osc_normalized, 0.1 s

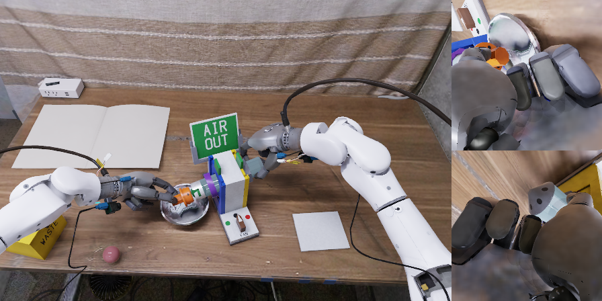R 581 -94 127, -9 24 -97, -94 -33 0, 46, tips -17 -139 238, -16 -193 238, 4 -138 136, 28 -137 128, 36 -151 114. L 507 116 85, -36 -82 -44, 69 9 -72, 22, tips -53 152 220, -51 183 221, -24 140 124, -1 144 121, 16 150 113. Camera 27 -1 824, 66 -2 -75, -1 -100 1

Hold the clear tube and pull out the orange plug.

[0.000, 0.000, 0.000, 0.000, 0.000, 0.000, 1.00, 0.000, 0.000, 0.000, 0.000, 0.000, 0.000, 0.000, 0.000, 0.000, 0.000, 0.000, 0.000, 0.000, 0.000, 0.000, -0.039, 0.070, 0.016, 0.026, -0.015, 0.008, 1.00, 0.000, 0.000, 0.000, 0.000, 0.000, 0.000, 0.000, 0.000, 0.000, 0.000, 0.000, 0.000, 0.000, 0.000, 0.000]
